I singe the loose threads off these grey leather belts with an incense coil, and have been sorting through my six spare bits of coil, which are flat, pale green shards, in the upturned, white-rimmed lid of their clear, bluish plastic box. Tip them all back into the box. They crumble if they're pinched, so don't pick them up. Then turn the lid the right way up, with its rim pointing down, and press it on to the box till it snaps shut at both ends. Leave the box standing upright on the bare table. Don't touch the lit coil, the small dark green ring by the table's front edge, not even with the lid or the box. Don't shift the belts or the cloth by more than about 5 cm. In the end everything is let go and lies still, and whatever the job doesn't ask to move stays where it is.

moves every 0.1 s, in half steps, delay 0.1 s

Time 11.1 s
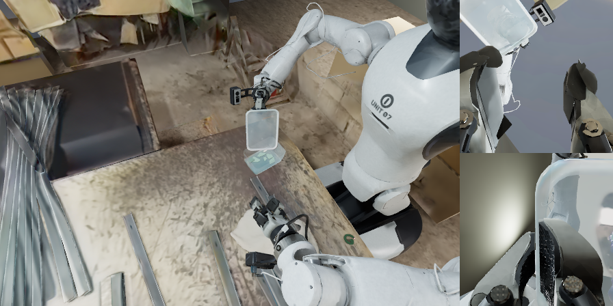C554 R522656413478465409503593463002e584630507 L518650324469544584416446497036e616622268

R444468452503544481499 L494504596524464474500
R446468448503544481499 L493498599526462475500
R444464447503544481499 L493498602527462473500e509512500
R441460448502544483499 L494500596522468478500e497508505
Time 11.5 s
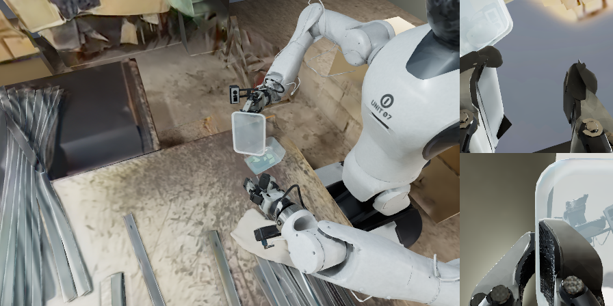C554 R508651405443474422504594466002e584627507 L513650341452536580414465464036e619628268

R441454448501544485499e507596468 L493506586516474481500
R443452449498544486499e500620446 L489504580516482486500
R441450452497544487499 L487506574512488490500
R453456456497536492499 L484510555507494495500
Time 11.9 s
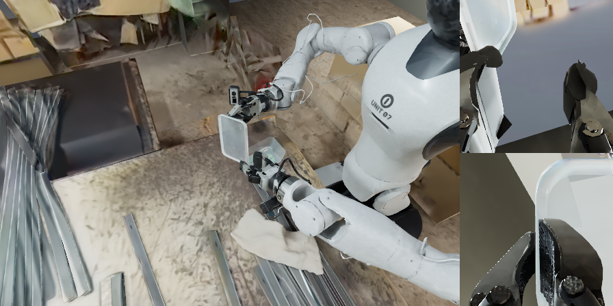C554 R495647395417487446506595469002e584644500 L510650356441533573420481444036e617631271

R463458461496528494499 L487510543
R482476478497512496499 L490508520
R496484489 L498502508
R499496497
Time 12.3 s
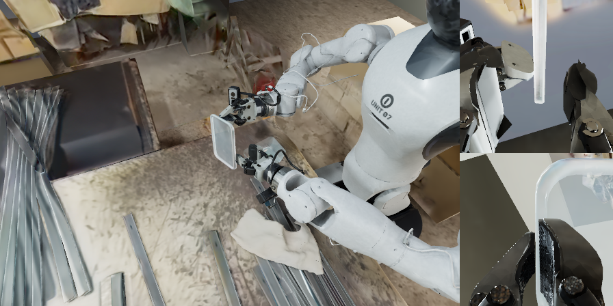C554 R489641390409491460505594467002e579657487 L507652362440533573420483442036e613633275

R498496499
R498496499
R499496497
hold
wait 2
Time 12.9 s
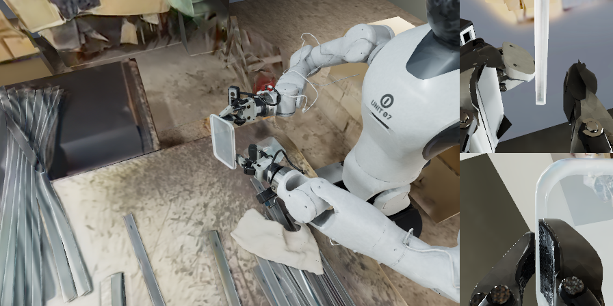C554 R489641390409490459505594467002e579657487 L507652363440532574420483442036e612634275

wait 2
L490504511
L480506517
L472508524
L470508525
L474508525
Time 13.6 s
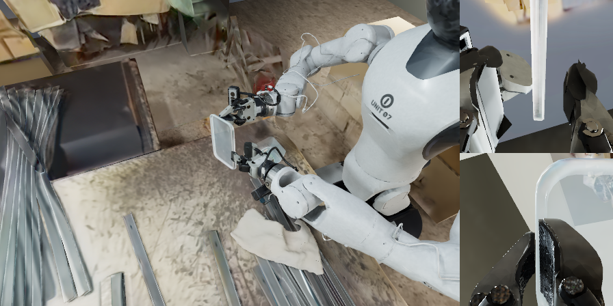C554 R489641390409490459505594467002e579657487 L503653366441532574420484443036e609634278

L478508521
L486506515
L487504512
L491502504500498500464
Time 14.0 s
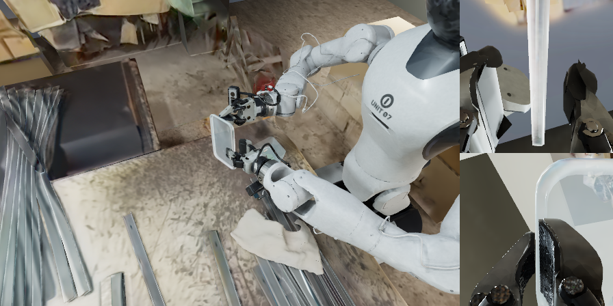C554 R489641390409490459505594467002e579657487 L499655371441532574420484443036e605635282

L496500503500498500464
L499500502500498500479
L499500502500500500492
L500500500500500500492
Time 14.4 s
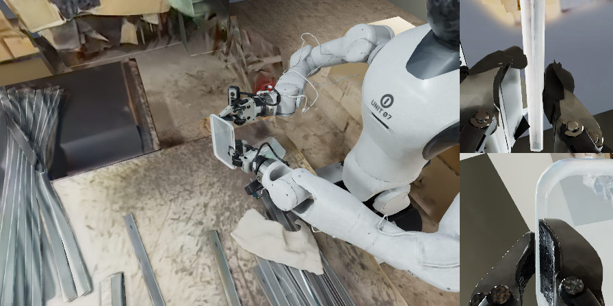C554 R489641390409491460505594467002e579657487 L499655371440532573420484442009e604635283

L500498500500500500492
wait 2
R502500501500500500519
R504500502500500500519
R511502505500500500513
R515506510
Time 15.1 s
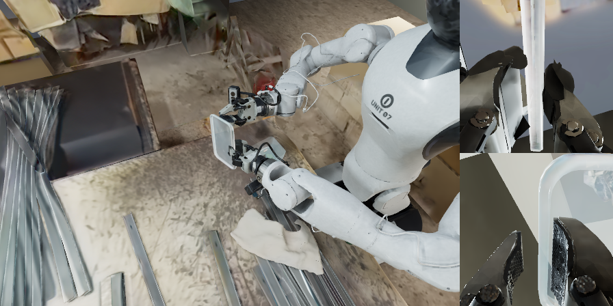C554 R490640389409490459505594467018e580657488 L499655371440533573420484442009e604635283

R535508520
R552510526
R549516527504500497500 L513512509495504511492
R540520527507498495500 L529524519487508521492
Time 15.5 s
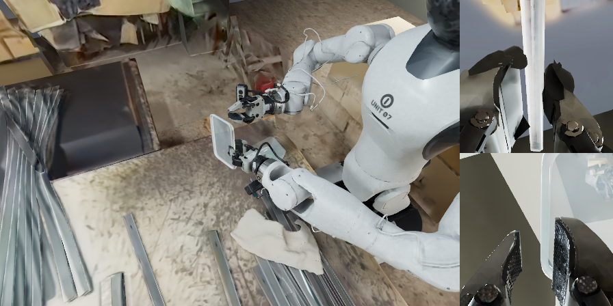C554 R497641393409490459504594466019e583652494 L499655372440532573420482442009e605636283

R543530539515492492500 L548546529481512529492
R550540552522486491500 L557550533478514538492
R553554565532480489500 L566558538476516539492
R554564570540476487500 L567560540476518539492
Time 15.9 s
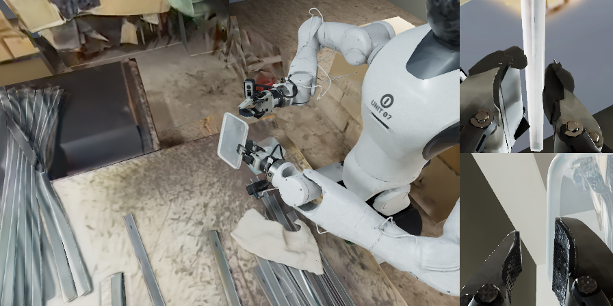C554 R508647404413500451512597479019e583623504 L509663378438526574426449456009e609639281

R556570571547474486481 L569560541476518539492
R559574579550472485481e479282436 L568560539476516539492
R552570584547476486492 L567560540476516539492e520528505
R544560585542478488500 L567560540475518541492e518530509
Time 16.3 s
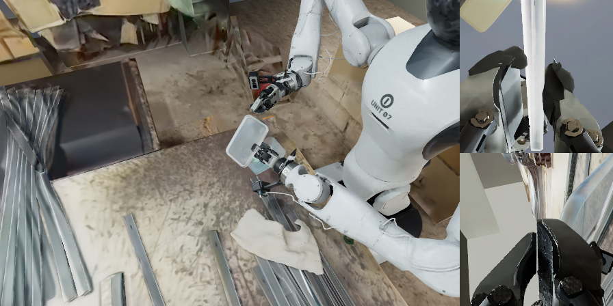C554 R518659416424523439522597509000e577582500 L520673385440521577440424474009e612642281

R544560585542478488500e530430471 L568558543478518540492
R544560587542478488500e535452484 L568556543478518540492
R541554583539478488500 L560560537477516538492
R543556584541478489500 L550564530478514534492
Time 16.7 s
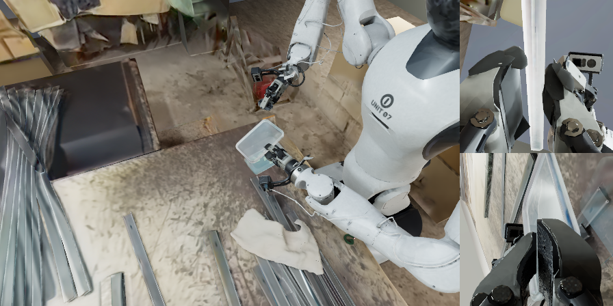C554 R529672432439548437527587541000e581567493 L533683393443516581467406496009e614646283

R545558581539480488500e506478483 L534564522481512529492
R545556576536480487500e504488491 L522566513484510523492
R532540561529484492500 L509558504489506517492e505524521
R526534551523488494500 L504550500492504512492e508524520
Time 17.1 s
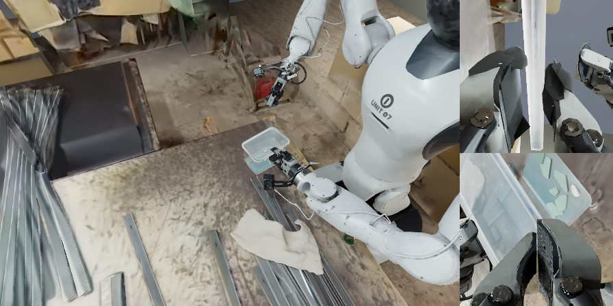C554 R539683446454569443524571566000e582563489 L539695397447515583488401510009e613649286

R514520530513494496500 L501528498496500504492
R503506513 L498508499
hold
hold
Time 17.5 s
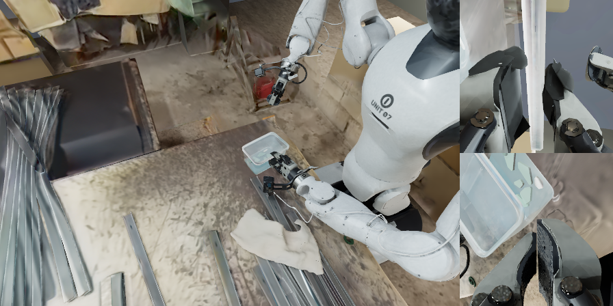C554 R541686451458574447523565573000e581562488 L540700397447516583491401513009e614652288

hold
L501506503502502501492
L501512503503504504492
L500518500
L500520500
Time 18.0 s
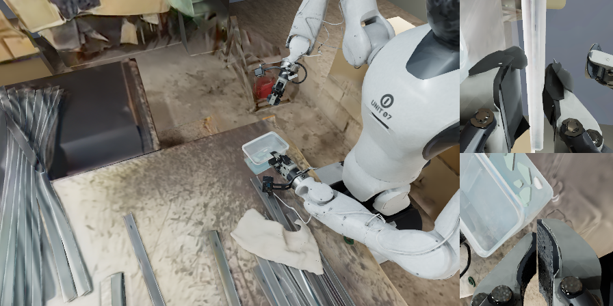C554 R541686451458574448523565573000e581562487 L539701398448514584493401512009e614652289

L504516502
L504514502
L503510499
L503506499
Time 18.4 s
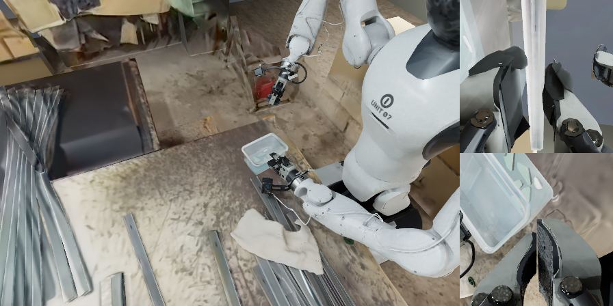C554 R541686451458574448523565573000e581562487 L539703398448514584493401512009e614653291

L503504499
L503504499
L503504499
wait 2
R496506482508494497500 L501502498500500500514
R494510463516488495500 L501500498500500500509
R493510434522482491500 L504500493500500500506
